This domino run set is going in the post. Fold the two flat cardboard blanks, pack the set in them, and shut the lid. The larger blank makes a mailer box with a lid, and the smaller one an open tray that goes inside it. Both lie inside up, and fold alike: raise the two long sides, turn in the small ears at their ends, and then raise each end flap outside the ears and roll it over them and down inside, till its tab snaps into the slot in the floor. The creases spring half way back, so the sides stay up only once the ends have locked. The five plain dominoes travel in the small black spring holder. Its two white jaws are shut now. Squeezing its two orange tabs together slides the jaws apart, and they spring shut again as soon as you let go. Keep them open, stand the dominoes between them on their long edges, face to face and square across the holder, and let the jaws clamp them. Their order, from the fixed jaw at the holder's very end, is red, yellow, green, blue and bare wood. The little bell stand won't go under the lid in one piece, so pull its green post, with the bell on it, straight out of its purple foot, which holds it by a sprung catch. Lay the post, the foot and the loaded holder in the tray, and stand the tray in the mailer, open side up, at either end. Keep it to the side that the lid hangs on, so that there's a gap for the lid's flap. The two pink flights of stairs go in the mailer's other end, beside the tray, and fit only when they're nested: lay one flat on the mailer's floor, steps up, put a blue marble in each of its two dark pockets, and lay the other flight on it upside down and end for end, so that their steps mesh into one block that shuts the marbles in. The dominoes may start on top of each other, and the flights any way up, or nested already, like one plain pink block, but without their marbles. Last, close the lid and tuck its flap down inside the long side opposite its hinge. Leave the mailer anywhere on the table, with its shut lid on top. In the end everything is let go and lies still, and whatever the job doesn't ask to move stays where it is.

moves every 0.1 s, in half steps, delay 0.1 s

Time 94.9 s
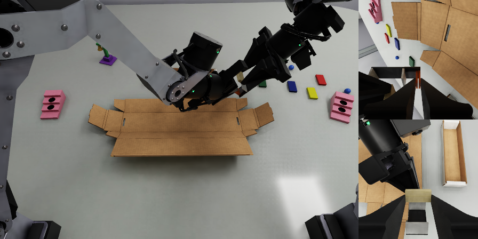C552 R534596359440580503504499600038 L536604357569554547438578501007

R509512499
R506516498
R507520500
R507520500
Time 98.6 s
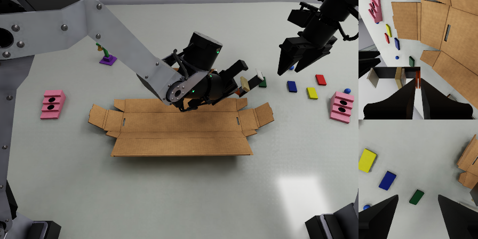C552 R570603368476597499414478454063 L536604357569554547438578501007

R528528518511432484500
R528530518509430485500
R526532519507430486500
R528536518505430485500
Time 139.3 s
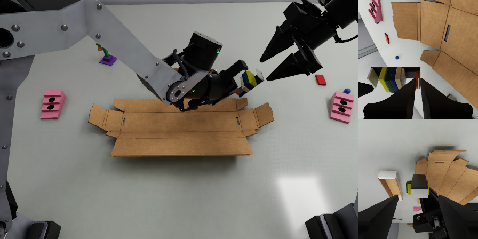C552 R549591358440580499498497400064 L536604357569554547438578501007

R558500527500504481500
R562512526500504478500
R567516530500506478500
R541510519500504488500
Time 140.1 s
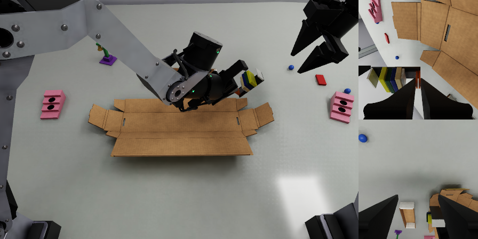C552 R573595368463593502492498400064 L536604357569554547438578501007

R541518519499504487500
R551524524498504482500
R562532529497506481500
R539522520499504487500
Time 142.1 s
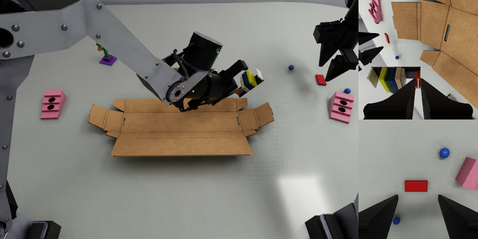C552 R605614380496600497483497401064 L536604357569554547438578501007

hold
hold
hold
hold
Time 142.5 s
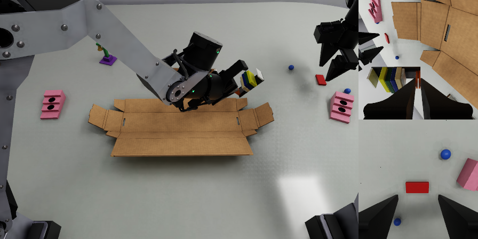C552 R605614381497600498483497401064 L536604357569554547438578501007

R500512500501500497500
R499522498
R498524497
R498522494
R501520497
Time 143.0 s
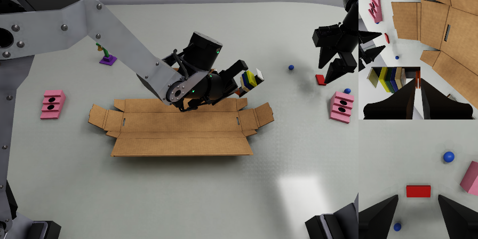C552 R606617381498600499483498401064 L536604357569554547438578501007

R499518498
R499518498
R498516497
R498512497
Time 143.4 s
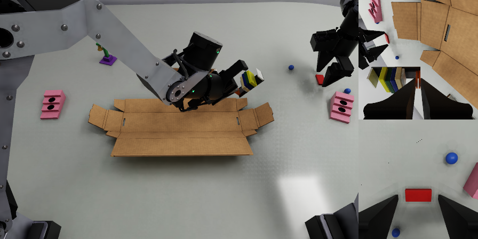C552 R606620381498600499483498401064 L536604357569554547438578501007

R499508498
R499504498499500498468
R498502501500500500468
R498502501500500500482
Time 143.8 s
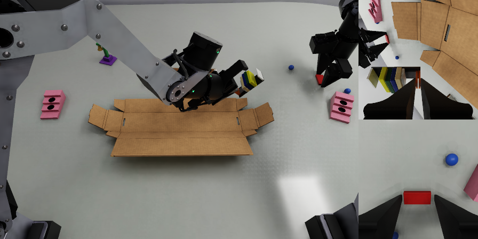C552 R606621380498600498483498401046 L536604357569554547438578501007

R497502499500500500492
R497502499500500500492
R500500500500502500492
hold
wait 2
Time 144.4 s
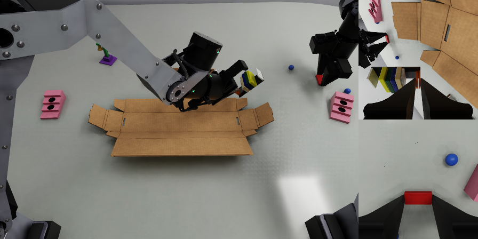C552 R606621380499600498483498402041 L536604357569554547438578501007

hold
R491470497499500503490
R481440493502498506490
R449422483504496514490
R423412481510496520490
R405420466508494523490
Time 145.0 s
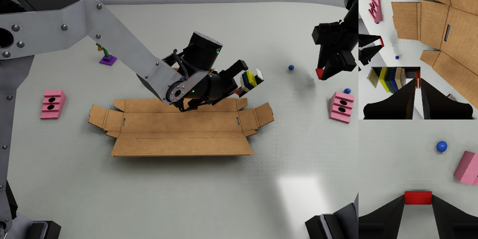C552 R602614379494600499483498401041 L536604357569554547438578501007

R403432460505494526490
R417446463504494524490
R430456469503496519490
R436462470502496518490
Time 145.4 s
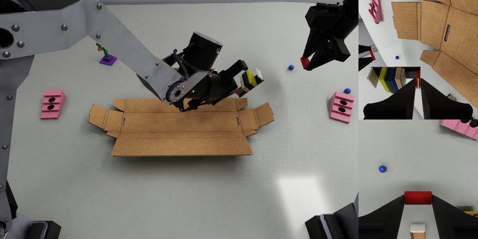C552 R582600373475597504487501401041 L536604357569554547438578501007

R455474479502496511490
R455476479500496512490
R444472476501496516490
R432466472499496517490
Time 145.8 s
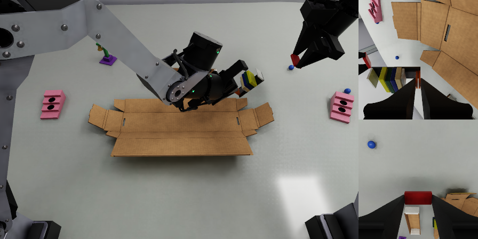C552 R571595369465594504489501401041 L536604357569554547438578501007

R454476480500496512490
R455478479499496513490
R443476475499496517490
R431472471499494520490
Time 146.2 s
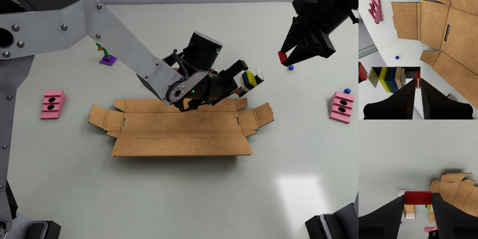C552 R560590366455589503491500400041 L536604357569554547438578501007

R454480480500494512490
R455488482500496512490
R445490478498496516490
R444490476498494516490
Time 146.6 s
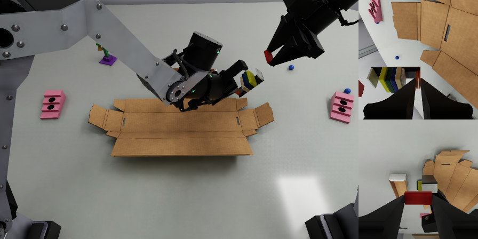C552 R549587362446584501494498400041 L536604357569554547438578501007

R456492480499496513490
R471494488500498507490
R482504490
R487512494500498504490
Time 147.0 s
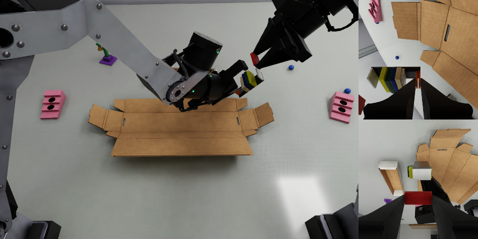C552 R541586359440580499497496400041 L536604357569554547438578501007

R490516495
R492516495
R492514495
R492512495
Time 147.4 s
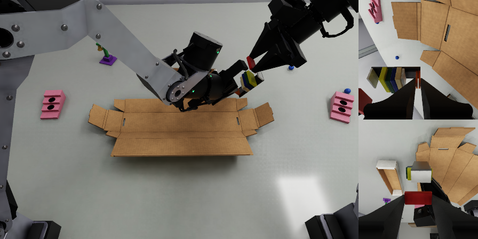C552 R539588358439579500497497400041 L536604357569554547438578501007

R491512497499498503490
R491512497
R495508496
R498502497
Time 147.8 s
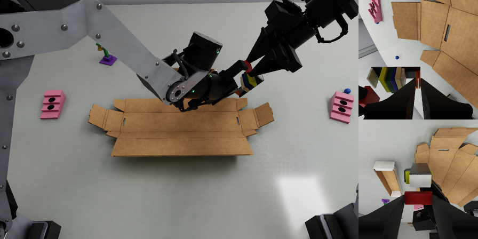C552 R538591358438579499498497400041 L536604357569554547438578501007

hold
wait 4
R507504500
R514510500
R509516499
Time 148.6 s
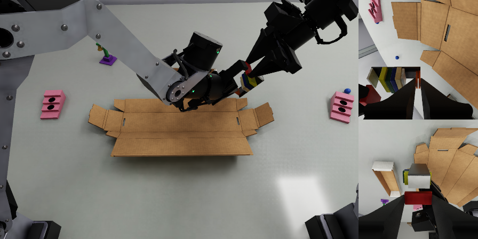C552 R538591357438578499498497400041 L536604357569554547438578501007

R500518500
R503514501
R510512501
R512508500
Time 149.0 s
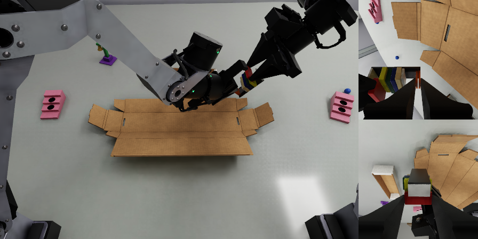C552 R539594357438578498499497400041 L536604357569554547438578501007

R514510500
R519512500
R519512500
R512506500498502501520
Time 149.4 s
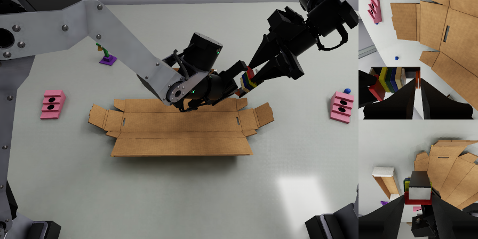C552 R541595357437578498499497400041 L536604356569555547438578501007

R504502500500500500520
R504502500500500500514
hold
hold
